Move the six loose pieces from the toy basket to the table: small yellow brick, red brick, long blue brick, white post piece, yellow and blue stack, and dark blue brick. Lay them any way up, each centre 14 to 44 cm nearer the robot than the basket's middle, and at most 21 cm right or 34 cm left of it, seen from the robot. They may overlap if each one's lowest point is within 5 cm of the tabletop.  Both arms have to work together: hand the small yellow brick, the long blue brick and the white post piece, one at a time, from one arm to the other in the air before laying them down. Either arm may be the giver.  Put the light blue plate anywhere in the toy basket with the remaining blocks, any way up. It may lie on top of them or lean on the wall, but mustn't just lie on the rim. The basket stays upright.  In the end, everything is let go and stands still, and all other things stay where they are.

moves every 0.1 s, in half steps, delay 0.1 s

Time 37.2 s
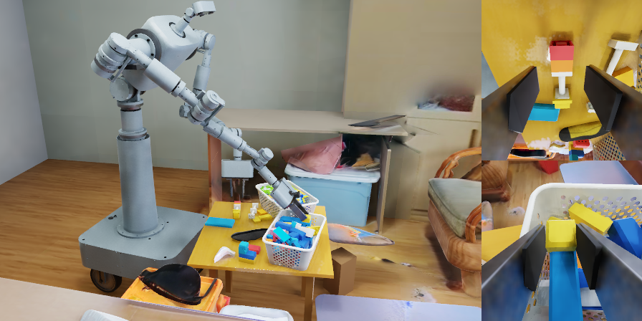C520 R570718667567570477468499405031e457603663 L496729743499598479600500493050e446643831

R500498500500500500504
R499500498500502500490
hold
R500500500500500500504
hold
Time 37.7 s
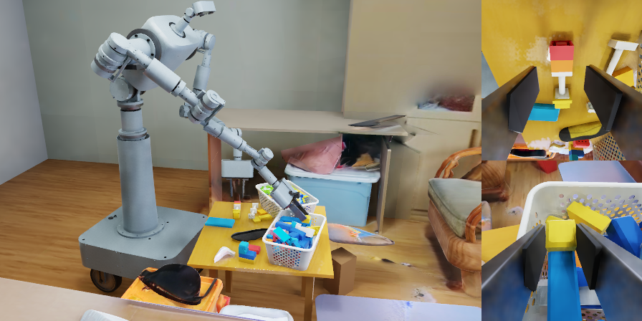C520 R570718667567571476467499405031e457603663 L496729743499598479600500493050e446643831

R497484497500500500490 L511470496
R492468495 L522440491
R493454492500498500504 L535410485493508494493
R496442495 L544392481489518489493
R480450514503482492490 L543410479482532481500
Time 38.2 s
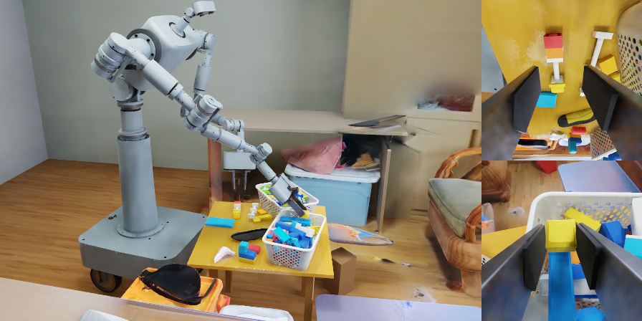C520 R568711666566571477467500406031e454605646 L500714742500597477599498489045e449643831

R460464530505466485490 L538436481476544477500
R447478535505462485504 L532452488475546475500
R445486530505462485500 L527460487475544475500
R443488530505462485490 L522468491478544476500e534490566
R445486536505462485490 L522472491477544474500e540486564
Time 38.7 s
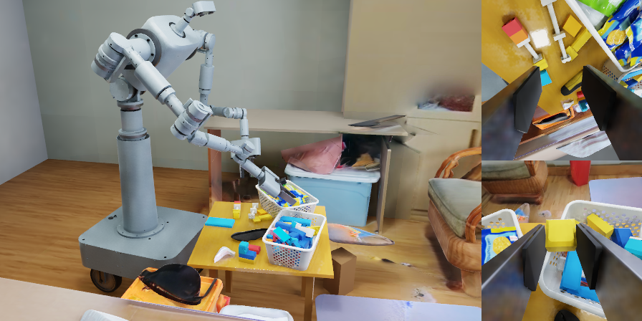C520 R557702677578562504499507400031e445606620 L509699737506589454584471454044e460642846

R445488534505462485504 L522472491475546475500
R445488530505464485500 L522474491478546476500
R446488532505464485490 L523476493478544476500
R445488534505462485490 L524476491475544475500
R446488532505464485504 L523480493478544476500e575462544
